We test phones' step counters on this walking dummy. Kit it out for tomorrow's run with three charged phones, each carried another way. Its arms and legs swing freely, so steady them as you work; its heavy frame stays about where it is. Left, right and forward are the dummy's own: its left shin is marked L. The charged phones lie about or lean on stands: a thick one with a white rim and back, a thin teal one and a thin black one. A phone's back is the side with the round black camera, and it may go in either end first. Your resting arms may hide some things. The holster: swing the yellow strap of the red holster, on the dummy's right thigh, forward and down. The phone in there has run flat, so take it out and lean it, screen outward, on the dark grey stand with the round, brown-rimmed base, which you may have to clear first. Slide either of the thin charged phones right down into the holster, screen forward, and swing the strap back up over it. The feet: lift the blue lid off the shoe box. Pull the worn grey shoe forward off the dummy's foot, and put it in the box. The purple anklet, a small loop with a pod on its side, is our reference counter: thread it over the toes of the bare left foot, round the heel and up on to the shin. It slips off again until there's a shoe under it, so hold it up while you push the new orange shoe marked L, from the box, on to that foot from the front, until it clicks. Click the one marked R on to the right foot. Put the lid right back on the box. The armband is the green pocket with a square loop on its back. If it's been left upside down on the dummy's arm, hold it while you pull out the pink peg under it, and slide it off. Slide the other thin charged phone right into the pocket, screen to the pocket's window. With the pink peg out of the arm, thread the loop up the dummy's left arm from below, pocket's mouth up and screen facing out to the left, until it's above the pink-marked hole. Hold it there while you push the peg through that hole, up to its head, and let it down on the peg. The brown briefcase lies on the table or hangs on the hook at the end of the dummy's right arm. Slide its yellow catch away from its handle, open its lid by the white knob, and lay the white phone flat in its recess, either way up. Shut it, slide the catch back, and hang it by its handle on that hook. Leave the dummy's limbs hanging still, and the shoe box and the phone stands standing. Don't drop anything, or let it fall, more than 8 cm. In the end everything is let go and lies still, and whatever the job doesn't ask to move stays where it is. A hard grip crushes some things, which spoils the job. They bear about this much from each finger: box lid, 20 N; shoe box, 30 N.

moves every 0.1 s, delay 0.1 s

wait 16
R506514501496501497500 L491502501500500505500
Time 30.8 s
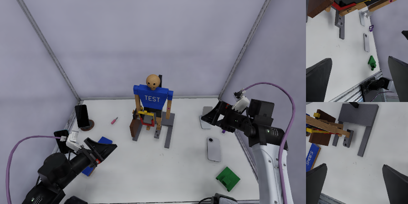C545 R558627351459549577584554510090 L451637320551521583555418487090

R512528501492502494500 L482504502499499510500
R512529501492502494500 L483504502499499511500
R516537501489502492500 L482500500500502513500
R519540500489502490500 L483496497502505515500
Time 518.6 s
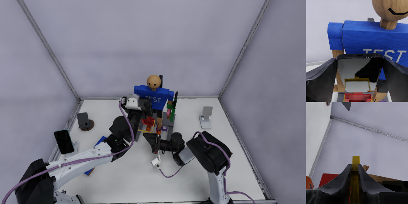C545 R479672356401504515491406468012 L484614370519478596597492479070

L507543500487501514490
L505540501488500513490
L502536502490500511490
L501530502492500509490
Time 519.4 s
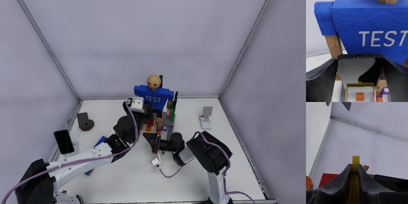C545 R479672356401504515491406468012 L485623369522490597598499478070

L501506501
hold
L500497500
L500497500
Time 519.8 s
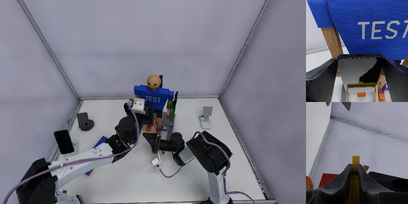C545 R479672356401504515491406468012 L485626370522493597598501478070

L500497500
L500497500
L500497500
L500497500
L500497500
L500497500
L500497500
L500498500
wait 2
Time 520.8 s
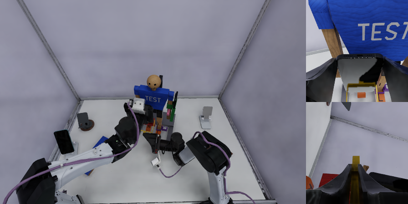C545 R479672356401504515491406468012 L485625370522492597598501478070

hold
hold
L497498485
L493496471
L493494472
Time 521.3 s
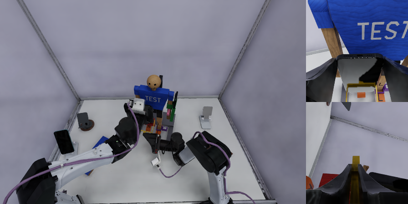C545 R479672356401504515491406468012 L486627368522492597597502478070

L476488476498498498490
L461487485496495497490
L461496491494494499490
L458505502492493500490
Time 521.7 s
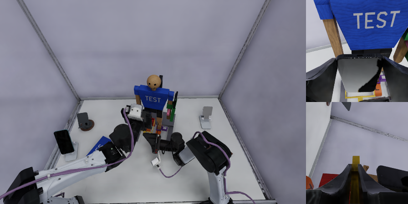C545 R479672356401504515491406468012 L482624360525492597597501475070

L458513512490494501490
L454521518487494502490
L453522518487495502490
L456518515487497500490
